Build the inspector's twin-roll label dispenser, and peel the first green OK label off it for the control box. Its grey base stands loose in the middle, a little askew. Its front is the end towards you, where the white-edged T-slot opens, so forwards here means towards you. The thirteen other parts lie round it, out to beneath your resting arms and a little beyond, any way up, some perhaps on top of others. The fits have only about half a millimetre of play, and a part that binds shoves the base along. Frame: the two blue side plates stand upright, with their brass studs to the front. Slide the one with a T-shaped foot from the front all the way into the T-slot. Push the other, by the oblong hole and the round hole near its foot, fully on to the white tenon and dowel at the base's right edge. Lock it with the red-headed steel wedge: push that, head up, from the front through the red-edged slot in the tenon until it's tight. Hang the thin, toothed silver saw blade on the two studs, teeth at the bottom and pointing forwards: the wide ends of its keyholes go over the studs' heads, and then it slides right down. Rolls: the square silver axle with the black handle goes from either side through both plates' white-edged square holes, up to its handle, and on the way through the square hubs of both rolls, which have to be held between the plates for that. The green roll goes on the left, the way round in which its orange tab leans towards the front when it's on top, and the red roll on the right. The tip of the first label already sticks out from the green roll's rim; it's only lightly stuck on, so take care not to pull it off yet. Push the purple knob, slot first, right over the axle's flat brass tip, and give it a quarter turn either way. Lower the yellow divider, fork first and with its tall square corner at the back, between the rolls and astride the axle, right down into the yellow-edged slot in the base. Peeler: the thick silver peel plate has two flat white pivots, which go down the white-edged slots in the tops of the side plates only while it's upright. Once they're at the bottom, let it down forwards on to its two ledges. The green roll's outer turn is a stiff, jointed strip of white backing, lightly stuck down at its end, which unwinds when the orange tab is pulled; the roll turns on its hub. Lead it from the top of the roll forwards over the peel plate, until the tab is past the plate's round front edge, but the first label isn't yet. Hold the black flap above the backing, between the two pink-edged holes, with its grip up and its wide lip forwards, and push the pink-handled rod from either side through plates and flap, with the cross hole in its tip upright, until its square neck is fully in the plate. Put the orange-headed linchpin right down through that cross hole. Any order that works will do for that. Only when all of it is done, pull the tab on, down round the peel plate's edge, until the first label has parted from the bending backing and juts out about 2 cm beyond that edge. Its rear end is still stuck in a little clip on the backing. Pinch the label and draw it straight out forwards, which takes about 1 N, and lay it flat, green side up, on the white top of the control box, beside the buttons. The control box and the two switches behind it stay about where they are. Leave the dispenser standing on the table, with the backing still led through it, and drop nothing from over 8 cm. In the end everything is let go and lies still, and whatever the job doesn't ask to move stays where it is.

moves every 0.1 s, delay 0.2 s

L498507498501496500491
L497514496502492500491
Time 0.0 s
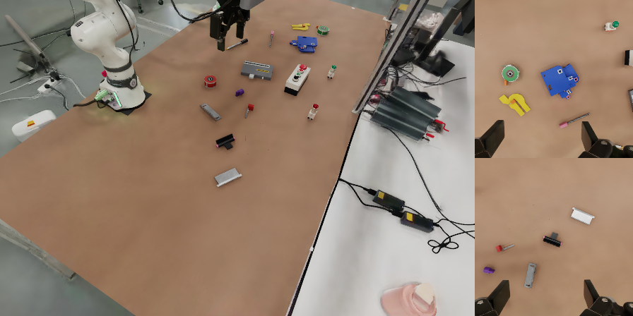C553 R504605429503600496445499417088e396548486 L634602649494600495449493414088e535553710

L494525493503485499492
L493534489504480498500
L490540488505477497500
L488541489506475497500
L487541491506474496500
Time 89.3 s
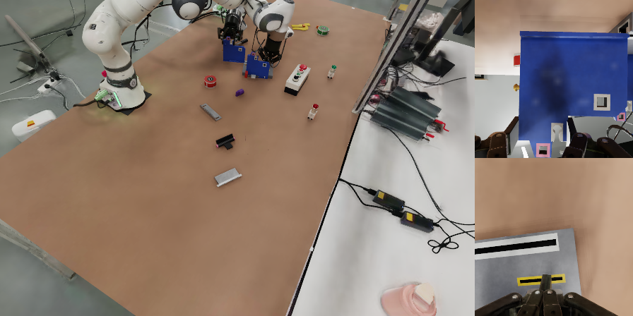C553 R553706561492599510598510480000e460595502 L499685574492516402600500492056e563581687

L491505504e517520503
L492504503e516519503
L495504502
L496503501
L497502501
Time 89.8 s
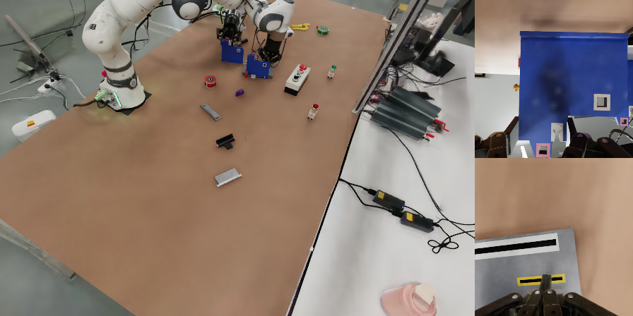C553 R553706561492599510598510480000e460595502 L498687575492516402600501492056e568586688

L497502501e512513506
L497501501e512513507
L496501502
L495499502
L493498501
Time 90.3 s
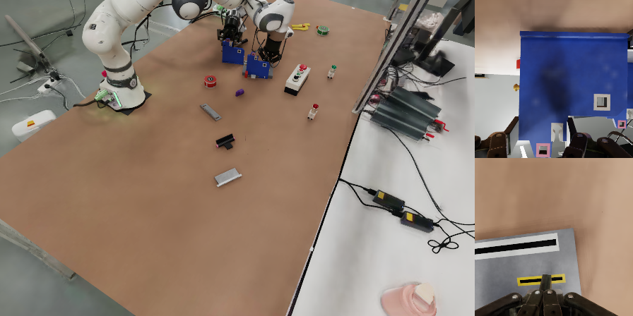C553 R553706561492599510598510480000e460595502 L500688575492516402600501492056e571590689

L493497501
L492496501
L493496501
L495497501
L498498502
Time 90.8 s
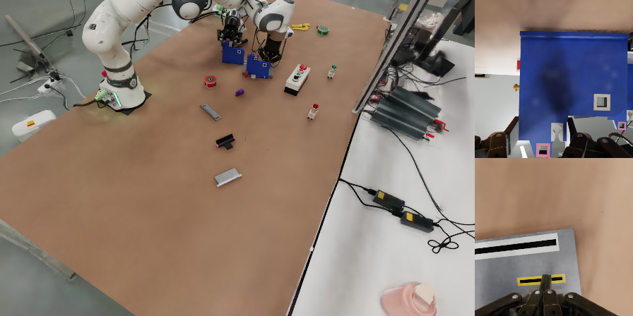C553 R553706561492599510598510480000e460595502 L498688575491516402600501491056e573592690

hold
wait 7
R500501502500498500500 L500500501
R500502503499497500500 L501499501
R500503504499496500500 L502499500
R499504505499495500500 L503499500e507508506
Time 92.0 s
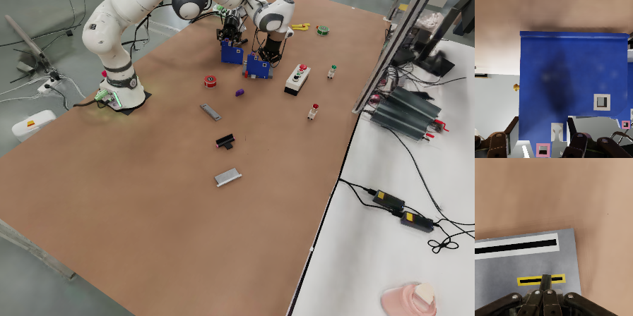C553 R553706561492599510598510482000e460595502 L498688575490516402600501490056e573592691

R499505506499494500500 L502499500e509510507
R499506506499494500500
R500507506499495500500
R501508506498495500500 L499501499
R502510505498496500500 L497502499e513521505
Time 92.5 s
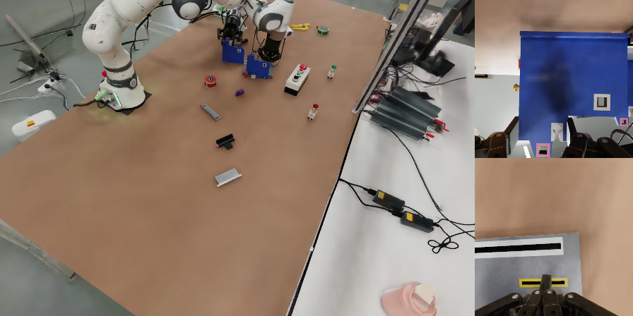C553 R552706563492599511599510488000e460596502 L499687576490516402599500490056e574593692

R502511504498497500500 L498502498e514523506
R503512502 L500502498
R505513501 L502502497
R506513501 L502501497
R506513501 L500500497e506511503
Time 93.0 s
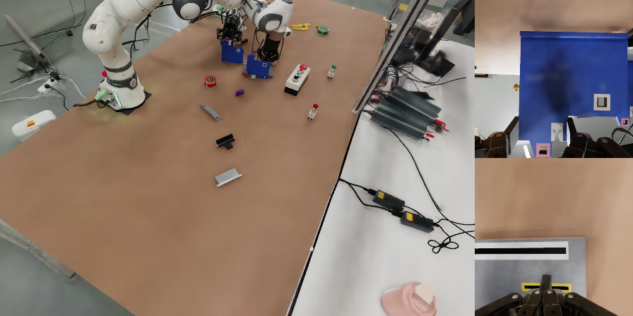C553 R551708564491599510599510491000e461596503 L498687576490516402600501490056e577597694

R507513501 L499500498e504509502
R508513501
R509511501
R509509501
R509509501
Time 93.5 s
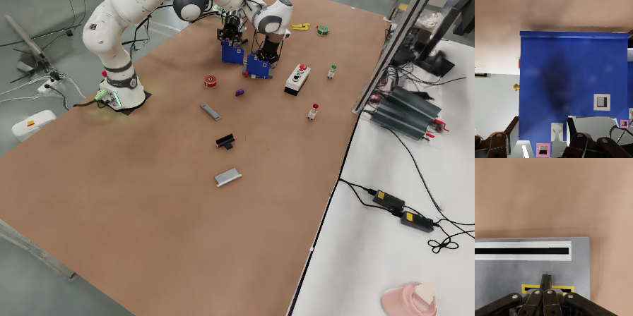C553 R551709564490599510599511491000e461597503 L498687575490516402600501490056e579601695

R509509501
R508509502
R507509502
R505509501
R504509501
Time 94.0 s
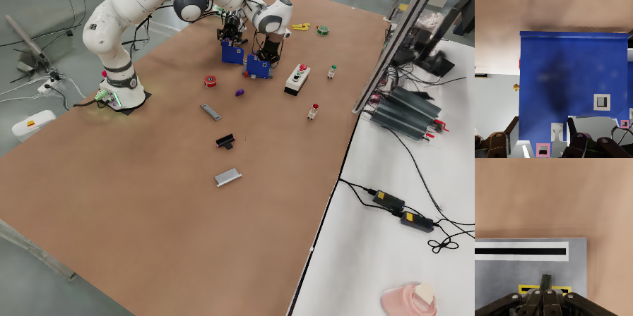C553 R552709564491599509599510492000e461598503 L498687575490516402600501490056e579601695

R502509500
R500500500500500500500 L500500500
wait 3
L501500500
R500501500 L501499499
L502499499
R500502500 L502499499e504508504
R500502500 L503499499e505509505
R500503500 L504499498
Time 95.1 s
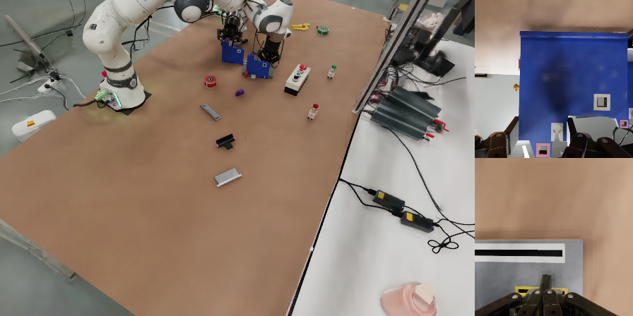C553 R553709564492599509599509492000e461598504 L498687575490516402600501490056e580602696

R500503500 L504500498
R500504500 L503500497
R500505500 L503500497e506512504
R500506500 L503501497e506512504
R500506500 L504501497500499500490
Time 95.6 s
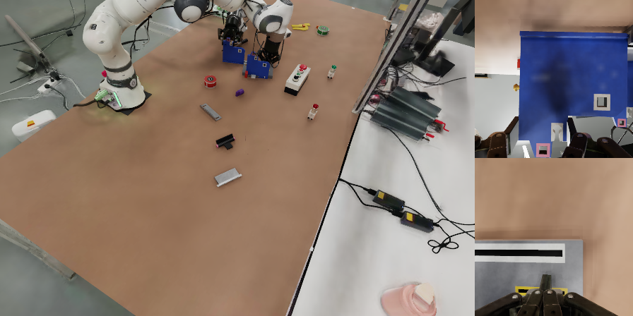C553 R553709564492599509599509492000e461598504 L499687575490516402599501490056e581603698

R500507500 L505501497
R500508500 L506501497
R500509500 L507501497
R500509500 L507501497e505510505
R500509500 L506501497e505511505
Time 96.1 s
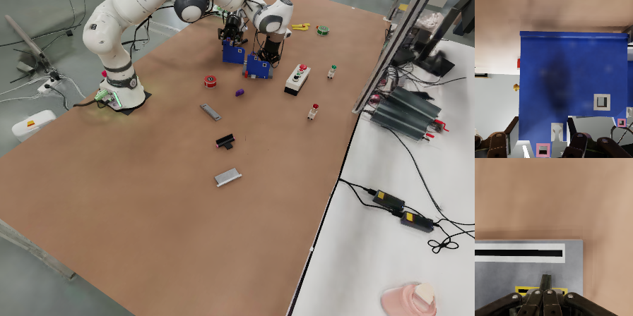C553 R553709564492599509599509492000e461598504 L500687575490516402599501490056e582605699

R500509500 L506501497
R500509500 L506501496
R500509500 L506501497
R500509500 L505502497
R500509500 L502501498
